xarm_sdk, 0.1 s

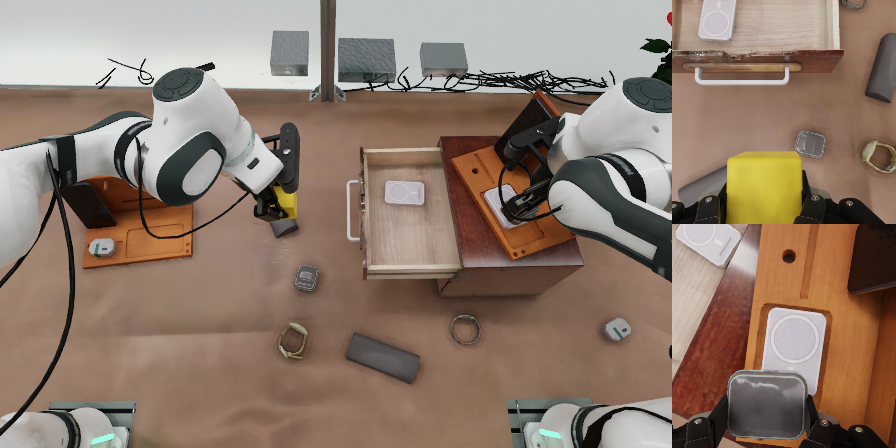R 414 -392 289, 8 2 -100, 45 -89 2, 63. L 432 92 285, 2 -32 -95, -100 -1 -2, 51. Camera 14 7 1021, 45 -3 -89, -1 -100 2
right.set_servo_cartesian([413.7, -392.2, 289.3, 179.1, -4.8, 27.0])
right.set_gripper_position(606)
left.set_servo_cartesian([431.7, 92.4, 285.0, -178.6, -18.6, -89.9])
left.set_gripper_position(493)

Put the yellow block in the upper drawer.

right.set_servo_cartesian([391.2, -407.6, 289.0, 180.1, -5.9, 23.6])
right.set_gripper_position(223)
left.set_servo_cartesian([444.2, 39.8, 275.2, -179.1, -18.6, -91.7])
left.set_gripper_position(106)
